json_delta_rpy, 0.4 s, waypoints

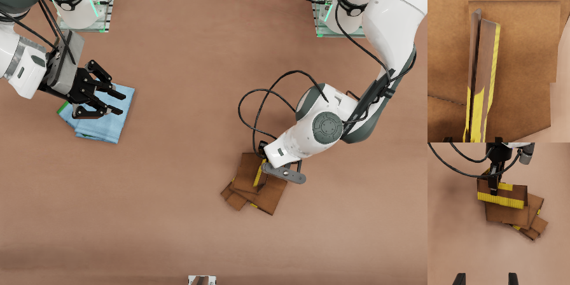R 563 -199 385, 7 69 -72, 100 -7 3, 37. L 595 207 68, -7 -18 -98, -28 -94 19, 36. Camera 873 28 1040, -32 -1 -95, -2 100 0

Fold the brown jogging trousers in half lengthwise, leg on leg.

{"right": {"position": {"x": 0.0, "y": -0.3, "z": -0.8}, "rotation": {"roll": 0.1, "pitch": 0.0, "yaw": 0.1}, "grip": 0.41}, "left": {"position": {"x": 1.5, "y": -0.6, "z": 1.2}, "rotation": {"roll": -0.8, "pitch": -0.5, "yaw": -1.5}}}
